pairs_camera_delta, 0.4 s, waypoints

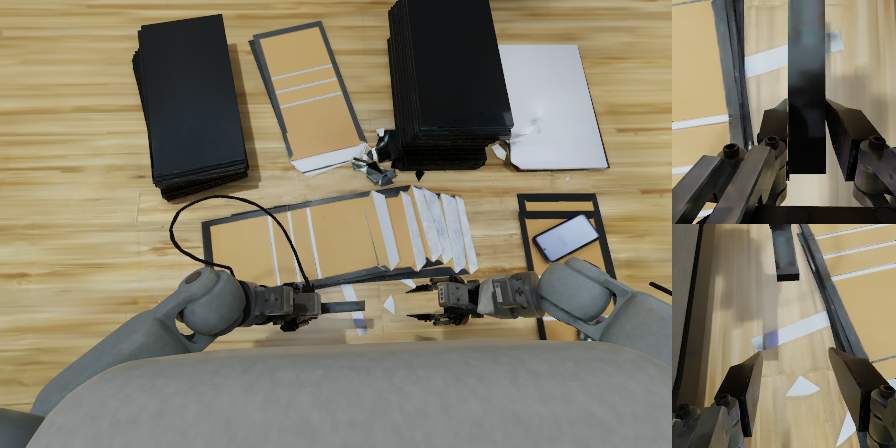R 156 166 758, -71 21 67, 0 -96 30, 45. L -39 184 792, 50 22 84, 5 96 -29, 23. Camera 946, 3 -30 -95

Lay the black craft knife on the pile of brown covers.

R: position x=-29 y=-2 z=-1 rotation rx=+0.1 ry=-0.9 rz=-1.3 grip=-1 | L: position x=+25 y=-1 z=+1 rotation rx=-0.2 ry=+0.3 rz=+0.2 grip=-23
